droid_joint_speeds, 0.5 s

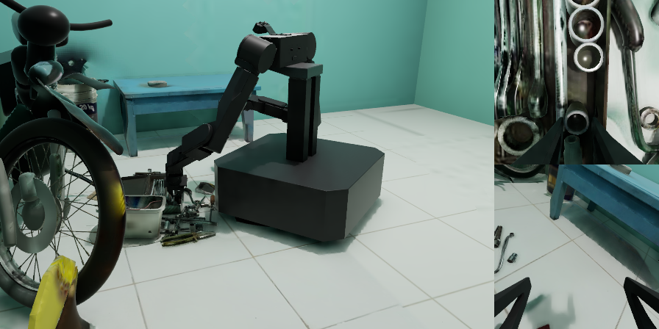R joints 4 12 3 -105 5 3 32, 558 -238 336, 93 -1 -36, 10 -95 29, 99. L joints 18 -25 -27 45 2 -41 -25, 496 279 40, 21 -25 -95, -78 -62 0, 29. Torso joints 320. Base. Camera -771 1704 879, 49 -80 -34, -85 -53 0

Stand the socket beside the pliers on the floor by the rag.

[0.00, 0.00, 0.00, 0.00, 0.00, 0.00, 0.00, 0.01, -0.25, -0.18, 0.22, 0.60, 0.30, -0.08, -0.42, 0.56, 0.000, 0.000, 0.000, 0.000]
